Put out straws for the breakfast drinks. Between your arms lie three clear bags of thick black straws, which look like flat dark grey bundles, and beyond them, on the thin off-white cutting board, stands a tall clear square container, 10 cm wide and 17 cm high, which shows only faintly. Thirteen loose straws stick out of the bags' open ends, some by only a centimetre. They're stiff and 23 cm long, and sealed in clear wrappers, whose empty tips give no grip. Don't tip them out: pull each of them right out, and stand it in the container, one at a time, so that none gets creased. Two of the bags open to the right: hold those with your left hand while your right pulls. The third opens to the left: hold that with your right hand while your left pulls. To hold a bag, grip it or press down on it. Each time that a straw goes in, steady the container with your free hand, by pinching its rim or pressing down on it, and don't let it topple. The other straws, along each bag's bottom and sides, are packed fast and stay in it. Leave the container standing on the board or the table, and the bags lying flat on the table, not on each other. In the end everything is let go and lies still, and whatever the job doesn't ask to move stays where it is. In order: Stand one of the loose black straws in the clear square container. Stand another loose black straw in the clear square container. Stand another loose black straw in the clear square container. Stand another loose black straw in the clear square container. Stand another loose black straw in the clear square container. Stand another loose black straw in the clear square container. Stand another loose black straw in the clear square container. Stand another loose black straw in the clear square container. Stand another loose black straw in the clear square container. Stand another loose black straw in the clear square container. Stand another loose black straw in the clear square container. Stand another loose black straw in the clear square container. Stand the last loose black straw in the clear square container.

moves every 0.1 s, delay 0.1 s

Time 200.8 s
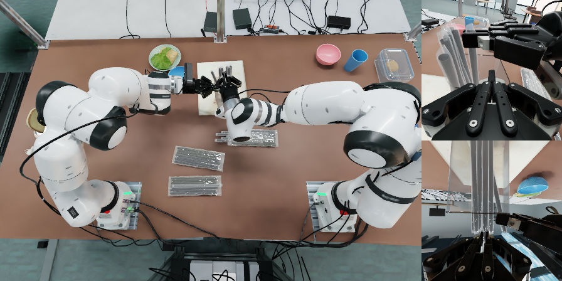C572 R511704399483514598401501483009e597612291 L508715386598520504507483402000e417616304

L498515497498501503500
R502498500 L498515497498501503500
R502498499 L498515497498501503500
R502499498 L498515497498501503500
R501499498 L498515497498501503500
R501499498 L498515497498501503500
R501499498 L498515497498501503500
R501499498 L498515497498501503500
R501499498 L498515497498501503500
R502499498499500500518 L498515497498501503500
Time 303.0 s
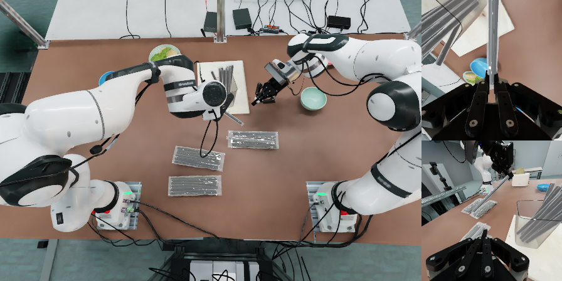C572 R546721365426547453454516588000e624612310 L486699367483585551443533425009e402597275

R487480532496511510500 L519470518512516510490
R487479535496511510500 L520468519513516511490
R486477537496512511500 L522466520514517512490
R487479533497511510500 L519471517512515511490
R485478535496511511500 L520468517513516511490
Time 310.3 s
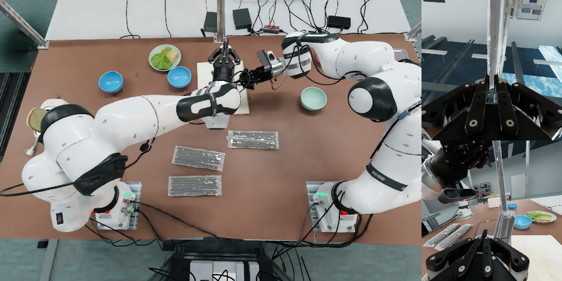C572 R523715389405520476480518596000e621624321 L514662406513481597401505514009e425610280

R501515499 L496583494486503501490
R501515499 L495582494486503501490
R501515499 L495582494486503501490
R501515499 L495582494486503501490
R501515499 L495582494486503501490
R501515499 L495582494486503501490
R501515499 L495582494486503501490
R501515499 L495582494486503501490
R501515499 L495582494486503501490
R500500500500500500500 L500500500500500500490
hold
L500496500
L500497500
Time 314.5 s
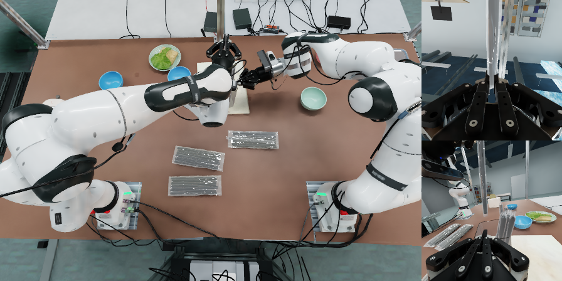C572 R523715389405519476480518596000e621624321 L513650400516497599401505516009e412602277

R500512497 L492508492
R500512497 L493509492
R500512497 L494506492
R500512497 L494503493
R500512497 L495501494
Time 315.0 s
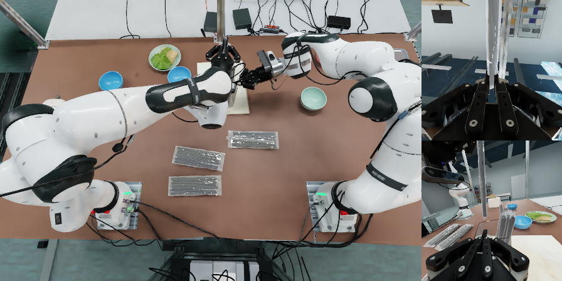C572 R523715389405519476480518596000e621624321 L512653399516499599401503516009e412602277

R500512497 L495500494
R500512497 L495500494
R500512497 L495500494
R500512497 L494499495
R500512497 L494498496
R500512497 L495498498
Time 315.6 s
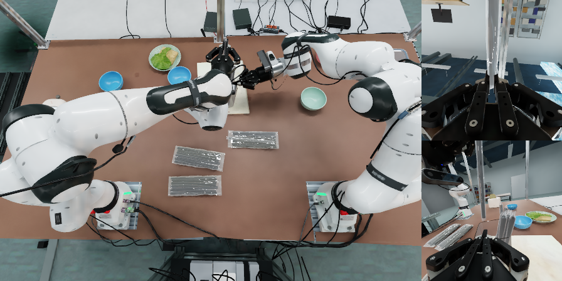C572 R523715389405519476480518596000e621624321 L512654398516498599401505516009e412602276

R500512497 L496497500
R500512497 L497498501
R500512497
R500512497
R500512497 L503501500
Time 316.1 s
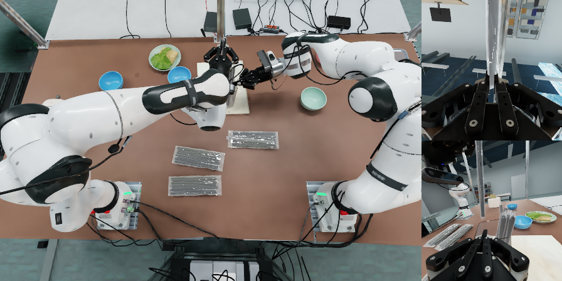C572 R523715389405519476480518596000e621624321 L510653398515498599401506515009e410601276

R500512497 L503501500
R500512497 L503500501
R500512497 L502500501
R500512497 L502500501
R500512497 L502500501
R500512497 L502500501
R500512497 L502501501
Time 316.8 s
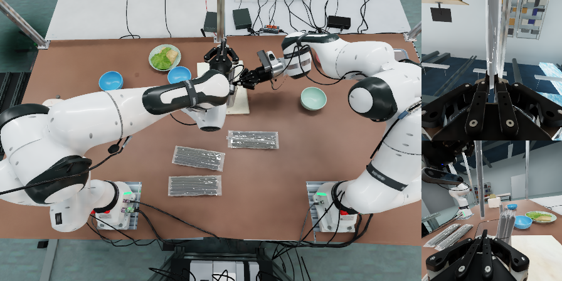C572 R523715389405519476480518596000e621624321 L511653398516498599401506516009e411601276

R500512497 L501512502
R500512497 L501523502
R500512497 L501536502
R500512497 L502544502
R500512497 L503547502
R500512497 L503546503
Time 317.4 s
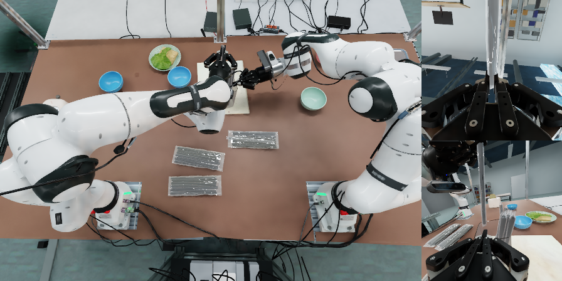C572 R523715389405519476480518596000e621624321 L510663398517499599402505517009e414602277

R500512497 L503545503
R500512497 L502543503
R500512497 L502543503
R500512497 L501542503
R500512497 L502542503
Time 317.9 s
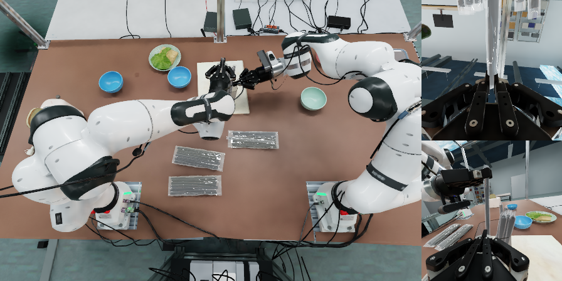C572 R523715389405519476480518596000e621624321 L510680398516500599401505516009e422608278

R500512497 L502541503
R500512497 L503529503
R500512497 L503525504
R500512497 L504521504
R500512497 L505519505
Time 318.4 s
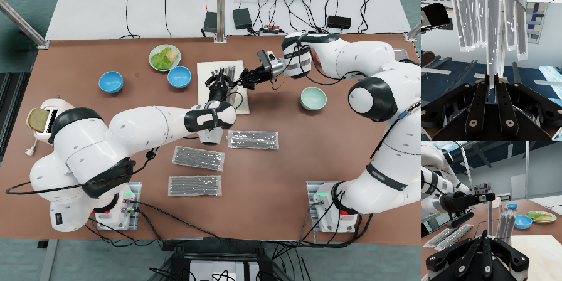C572 R523715389405519476480518596000e621624321 L510694397516500599401505516009e429613279

R500512497 L505516505
R501512497 L506514505
R501512497 L506512505
R501512497 L506510505
R501512497 L505509505
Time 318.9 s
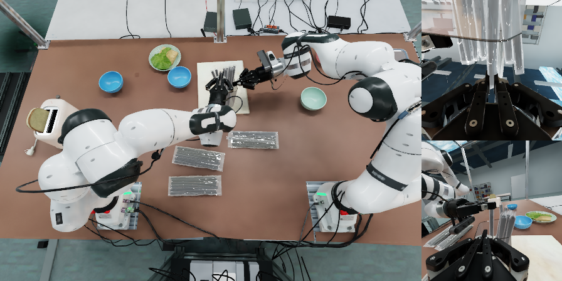C572 R523715389405519476480518596000e621624321 L510701397516500599401505516009e432616280

R500512497 L505509505
R500512497 L505509505
R500512497 L505507505
R500512497 L505505505
R501512497 L504502505
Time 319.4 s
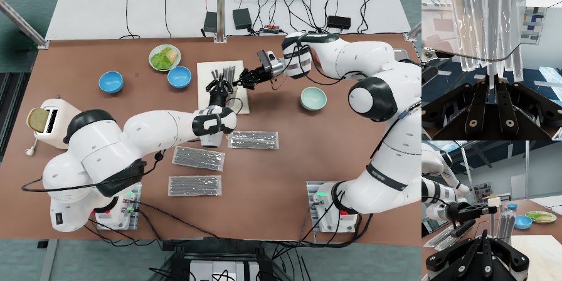C572 R523715389405519476480518596000e621624321 L510704397516500599401505516009e434618280

R500512497 L504500505
R500512497 L504500505
R501512497 L504499505
R501512497 L504500504
R500512497 L503501503
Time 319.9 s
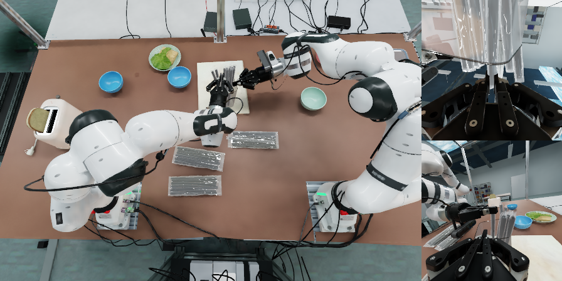C572 R523715389405519476480518596000e621624321 L510704398516499599401505516009e435619280

R501512497 L502502501
R500512497
R500512497
R501512497
R501512497 L498500499
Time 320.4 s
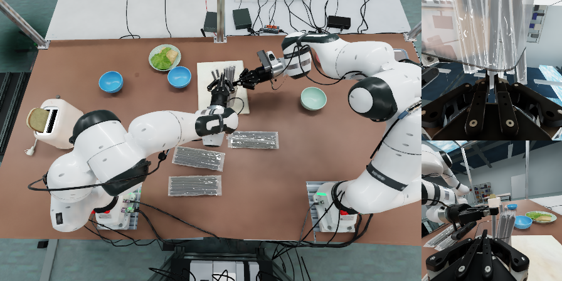C572 R523715389405519476480518596000e621624321 L511704399516498599401505516009e436620281

R501512497 L498500499
R501512497 L498500499
R501512497 L498500499
R501512497 L498500499
R501512497 L498500499
R501512497 L498500499499500500517
R501512497 L498500498499500500517
R501512497 L498500497499500500517
R501512497 L498500495499500500506
R501512497 L496500485
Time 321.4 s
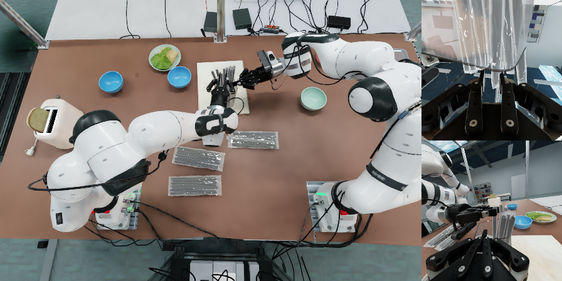C572 R523715389405519476480518596000e621624321 L511704399516498599401505516026e436620281

R501512497 L494499474498500500500
R500503499500500499500 L488496466493498496500
R499494501502500500500 L482491461488497492500
R499481505504500500500 L477485457483496489500
R499468508506500501500 L473483455479495487500
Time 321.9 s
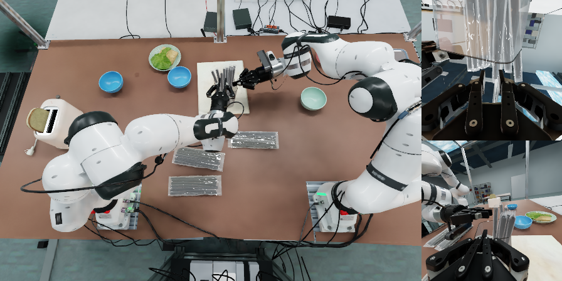C572 R523715389405519476480518596000e621624321 L510706391515504599402511514025e433617278

R504464510507500501500 L471483454476495486500
R509463511506500501500 L471485453475494487500
R519472509505499500500 L472488453475494488500
R528482506503498499500 L474492454475494489500
R534493497502496498500 L477496456475493490500
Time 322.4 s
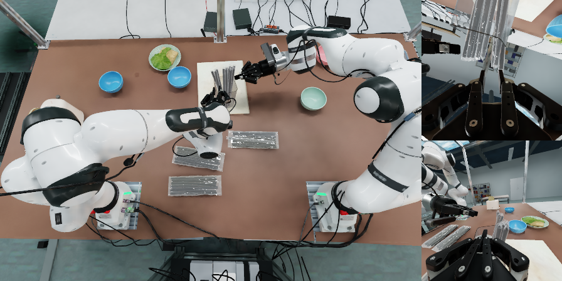C572 R526707394404519479481512597000e623621319 L503702376510530595405532499025e417604275

R537500489502494496500 L479498458475493491500
R534505478502491494500 L483500460476492492500
R529507470502489492500 L485502462476492492500
R521508464503488491500 L488505463476491493500
R516508460503488491500 L489507465476491493500
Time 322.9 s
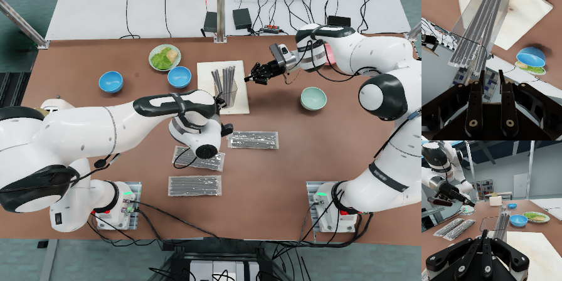C572 R537712391407524473476513596000e626620319 L497703362504558582412541475025e404598273

R513509458503487491500 L492509467477490493500
R511510457503487490500 L494511469477490493500
R510510457504487490500 L497513470478489494500
R510511457504487489500 L500515472478488494500
R511511458504488489500 L505517475479487494500
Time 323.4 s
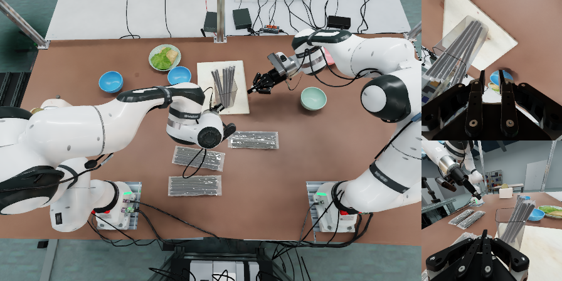C572 R541719378414533461464514592000e626618317 L495708350498580560423537448025e400596272

R511512460504488489500 L509518478480486494500
R512513461505488489500 L514522482481485494500
R512513462505488489500 L517527486482484495500
R513513462505488489500 L521532489483483496500
R513513462505488489500 L524536491484482497500
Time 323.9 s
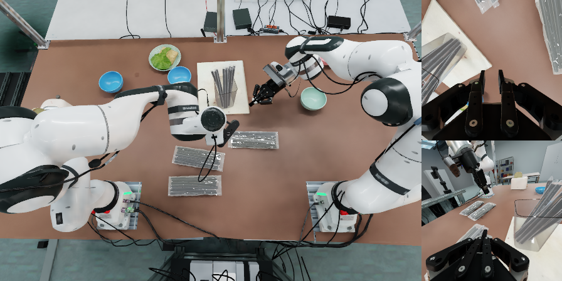C572 R544726364424543450453516587000e623616314 L496716340496593535441526424025e403597273

R513513462505488489500 L527539493484481497500
R513513462505488489500 L529541494485480497500
R513512463505488489500 L530542497486480496500
R514512463505488489500 L531543498488479496500
R514512464505489489500 L532543499489478495500
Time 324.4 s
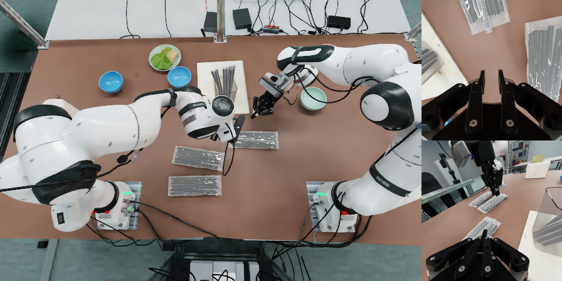C572 R546734351437552442443520580000e620614311 L503730335495599514465511407025e416604276

R514512467504490490500 L533540500491479495500
R512507476503492492500 L528530502494484496500
R512507480502494492500 L524526503496488497500
R512507484501495493500 L521521503497490497500
R512508485501496493500 L519518502497491496500
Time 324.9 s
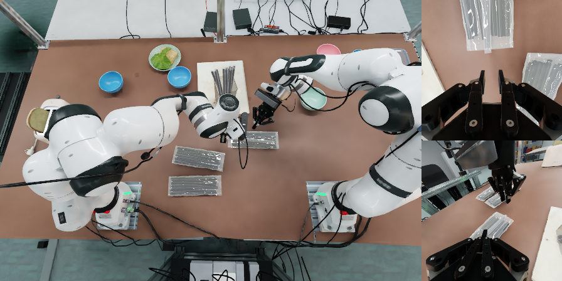C572 R549741340448557437437524574000e618613309 L511743334497600503487503401025e426611280

R510506488501497494500 L516514502497493497500
R508505491500497494500 L512514503498495498500
R507504494500498495500 L510513503499497498500
R507504496500498495500 L509513503
R507505496500498495500 L509513502
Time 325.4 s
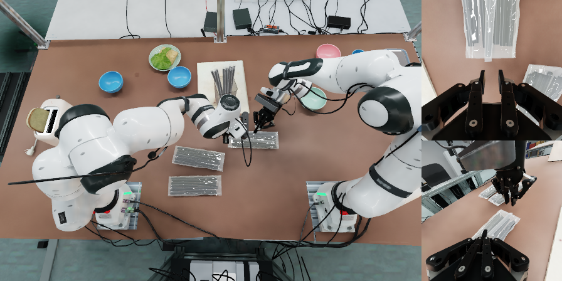C572 R550744336450558435436526572000e617613309 L513747334499600500494500400025e429614282

R506506496500498495500 L508513501
R506507497500498495500 L508513501
R506505498500498495500 L508511502
R505503499500498495500 L508508502
R504501500501498496500 L508506502
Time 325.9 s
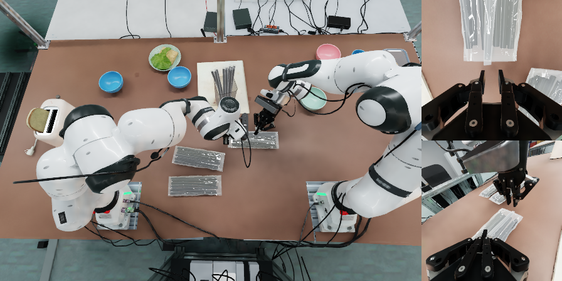C572 R551746335451557434436528572000e617614310 L513751334499600500495500400025e431616282

R504500501501498496500 L508504502
R504499501501498496500 L508503502
R504499501501498496500 L507503502
R502498501501499496500 L504503502
R500497502 L502502501
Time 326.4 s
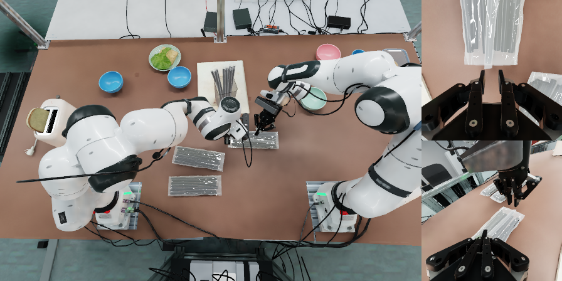C572 R552747334453558434436529571000e616614310 L515752334500600500495500400025e432617283

R499496503
R500496502
R501497502
R501498500
hold
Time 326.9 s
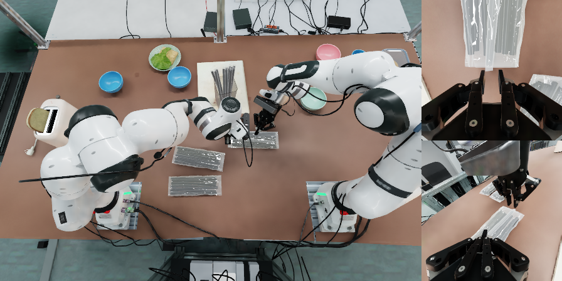C572 R552746335455560434436530571000e616614309 L516752335501600500496500400025e432618283

hold
R501500498
R501500498
R501500498
R501500498
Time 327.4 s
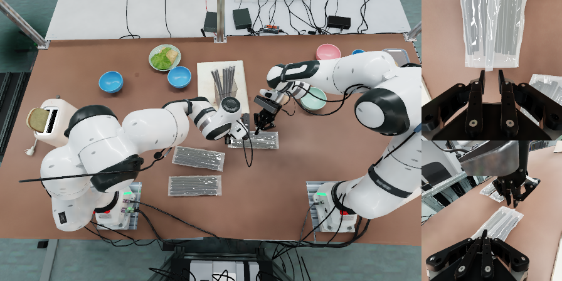C572 R552746335455560434436530571000e616614309 L516752335501600500495500400025e432618283

R501500498
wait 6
R501505497499500500500 L500508500
R503510493497500500500 L501518500
R504513491496500499500 L503526501
R504516492496500499500 L506533501
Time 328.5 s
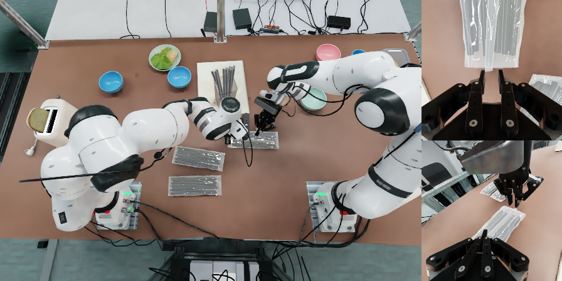C572 R553747333455559433437531571000e616614309 L516753335501600500495500400025e433618283

R503517493496500499500 L511531501
R502517495497500499500 L516524502
R501515496497500499500 L516516503
R501514496 L514510504
R501513497498500500500 L510507503
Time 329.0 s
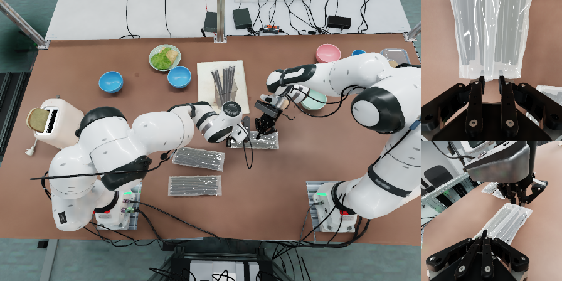C572 R554750330456558431437535569000e615616310 L518760334501600500495500400025e436622284

R501514497 L507507502
R501513498 L505507502
R501513498 L504508501
R500513499 L503507501500500501474
R500513499 L502506501500500501474
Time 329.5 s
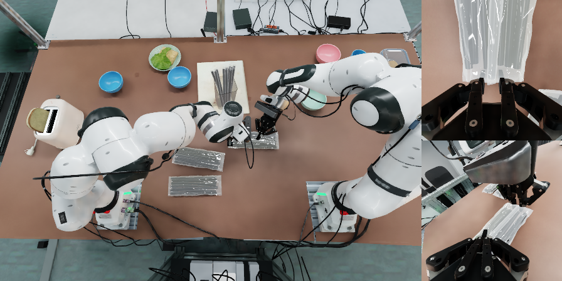C572 R555751330456557431437536569000e615616311 L519760335501600500495500400024e437623284

R500513499 L501503500500500501476
R500513499 L500501500500500501490
R500512499 L499500499500499501490
R499512500 L498500499500499500490
R501512498 L494489501
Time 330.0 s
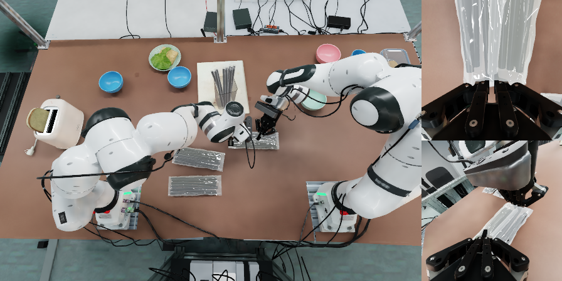C572 R555751329456557430437536569000e615616311 L520761335501600500494500400010e438624285

R503512497 L490478503
R503512497 L479479500
R503512497 L469480496
R502512497 L456484493
R502512498 L447487490
R502512498 L443488491
R502512498 L442488492
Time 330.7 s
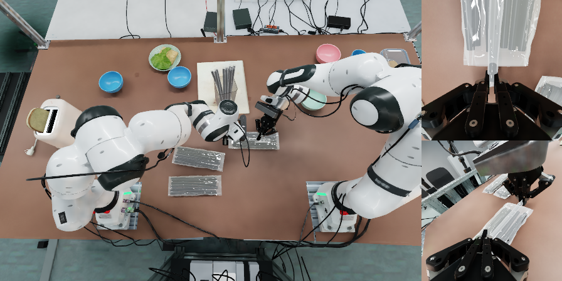C572 R555751329456556430437537569000e615616311 L511759335499600500496499400010e434620284

R502512498 L442488492
R502512498 L443488493
R502512498 L444488493
R502512498 L444488493
R502512498 L444488491500502498490
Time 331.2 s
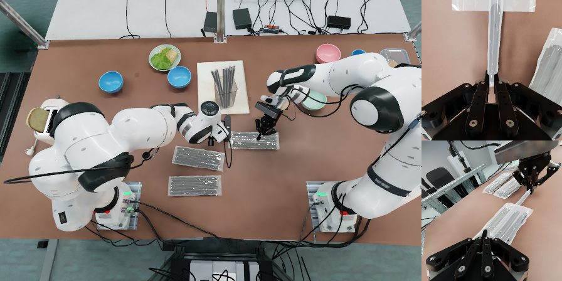C572 R555751329456556430437537569000e615616311 L493760335498600500497500400009e427612283

R502512498 L444488489500502498490
R502512498 L445486490500502497490
R502512498 L446484492501502497490
R502512498 L446482494501502497490
R502512498 L447480494501502497490
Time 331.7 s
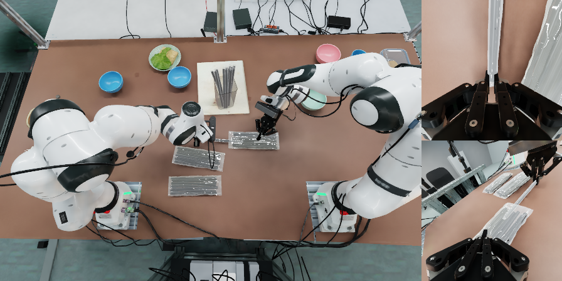C572 R555751329456556430437537569000e615616311 L475759335498600499496499400009e419607282

R502512498 L451478500501502497490
R502512498 L454476506501502497490
R502512498 L465468506501503497490
R502512498 L475461504501503497490
R499502504502500501500 L486456500502504499490
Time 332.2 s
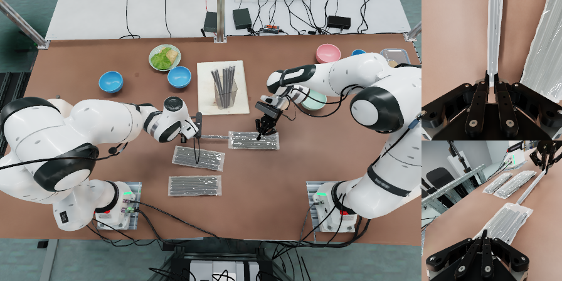C572 R555751329456556430437537569000e615616311 L461754339499600499498499400009e409601281

R496493509505500502500 L493453497502505500490
R493480517508500503500 L500456498504506501490
R490468524511500505500 L505461501505507502490
R487458528512500506500 L508467504506508503490
R484448535512502508500 L517462511509511506490
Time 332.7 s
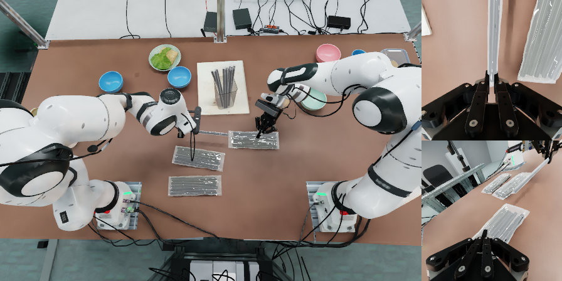C572 R554748332455559433437533570000e616614309 L461741341497600503490503401009e399597278

R482442541511504509500 L524455517511514508490
R484450541507507510500 L527452519512515508490
R484459538503509510500 L528451519513515508490
R485468533500509510500 L523456517512514507490
R485474532498510510500 L521458516512513507490
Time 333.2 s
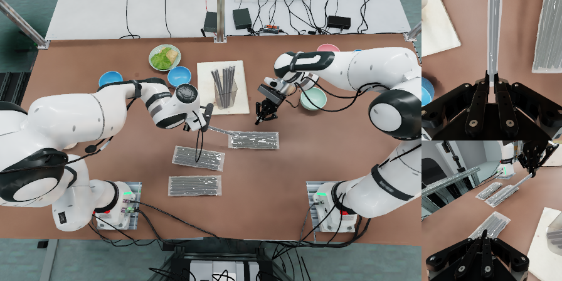C572 R551733345447562442439520576000e620609304 L471727348490598517472513405009e398596276

R484475533497510511500 L520458517512514508490
R483477533497510511500 L518460516512513507490
R483478535497510511500 L519460517513513507490
R483478537497510511500 L520459519513514508490
R483479535497509510500 L518463517512513508490
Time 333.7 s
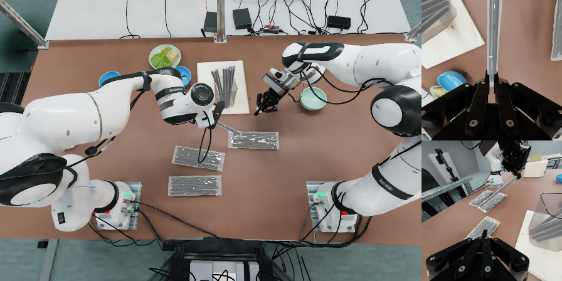C572 R549727354436555447447517583000e623609306 L479713354485594532455522413009e399596275

R483478537497510511500 L519462519513514508490
R483477539496511511500 L521462521514516509490
R484478535496510510500 L518467519512515508490
R484477537496510510500 L519466520513515509490
R483476539496511511500 L520464522514516510490
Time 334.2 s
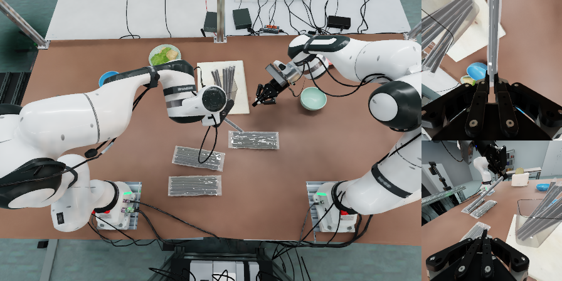C572 R547722365425547453455516588000e624612309 L487700360484586548440530426009e400597274

R484477536496509510500 L518469520512514509490
R485476538496510510500 L519467520513515509490
R484474541496511511500 L520464522515516510490
R485477535496510509500 L516469518513514509490
R482476537496510510500 L516467519514515510490
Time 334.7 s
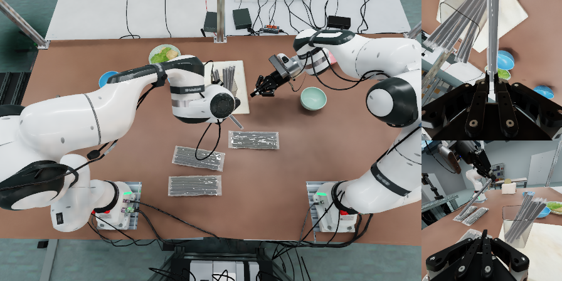C572 R544717375416538461465515592000e625614312 L493689367486576563426534442009e402597274

R479474540496511511500 L517463521515516511490
R481477533497509510500 L513471517512513509490
R475478533497509510500 L513469517513514509490
R468478533497510510500 L514466519516516510490
R458481530498509510500 L514462521518518512490
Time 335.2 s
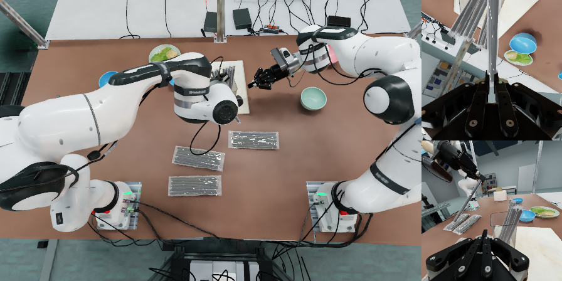C572 R540712385409529470474516595000e626617315 L498678374489564576415534460009e402597273

R452486526500508508500 L514461521519519512490
R452491519501506506500 L512462520519519512490
R454494513502504505500 L509463520519519512490
R466494511502503504500 L503466519518519513490
R477494511502502503500 L498470516517518513490
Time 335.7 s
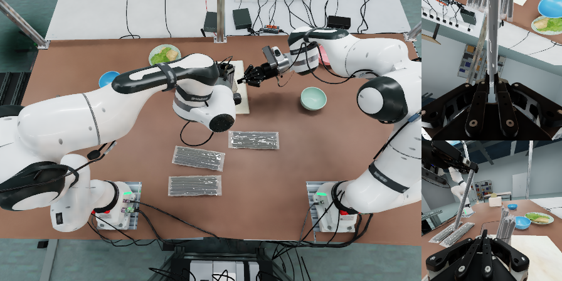C572 R527710389406523476479515597000e623619317 L502664383498541591405528485009e402597274

R486492513502502503500 L495480509512515510490
R490491514502503503500 L490485504510513509490
R491491513502503503500 L488487502509512508490
R491491512502503503500 L487487500509512508490
R492494509 L487490499507511506491
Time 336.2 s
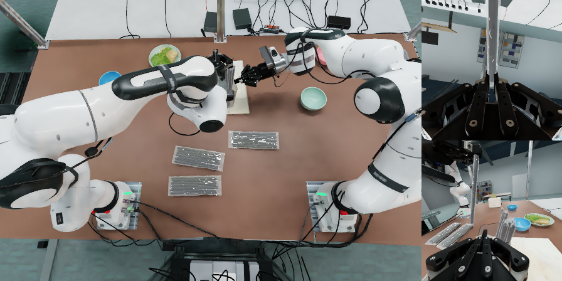C572 R524709390405522477479514597000e622620318 L502657390506524597401516502009e401597274

R493497506 L487492497506510505490
R495500502 L488494496505509504490
R497501501 L488495496505508503491
L488495496505508503491
L489496495504508503491
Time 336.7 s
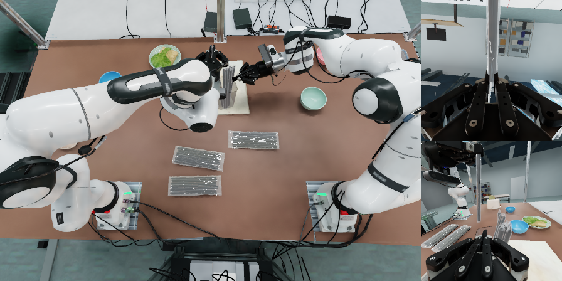C572 R522708392405520478480512597000e621621318 L500654392511516598401507510009e397596274

R502500500 L491498493502506501491
R502500500 L493499492500505500491
L495499491500505500491
L495499491500505500491
L495499491500505499491
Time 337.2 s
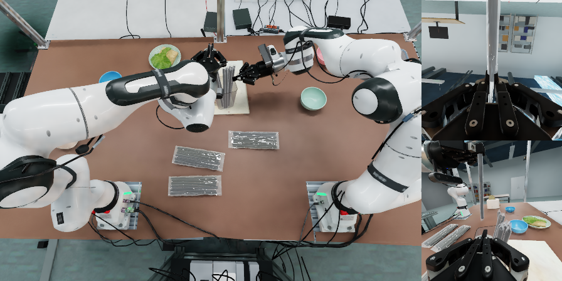C572 R522709392405520478481512597000e621621318 L498653393513513598401505512009e396595274

L494500492499504499491
L495499495
L497499497
hold
hold
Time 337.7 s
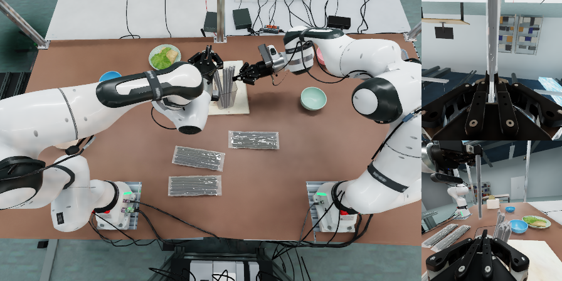C572 R522709392405520478481512597000e621621318 L496653390517514598401506516009e392594273

L503501502
L503501502
L503501503
L503501503
L503501503
L503501503
L503501503
L503501502
L503500502
L502498502
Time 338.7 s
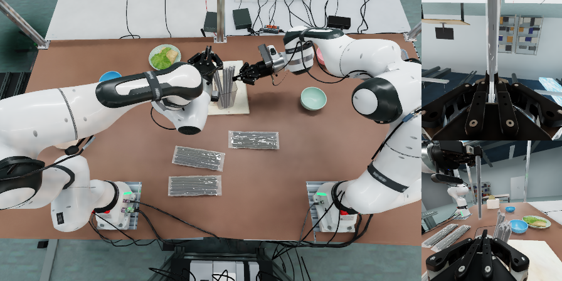C572 R522709392405520478481512597000e621621318 L496654390517514598401505516009e392594273

L502498502
L501498501
hold
hold
hold
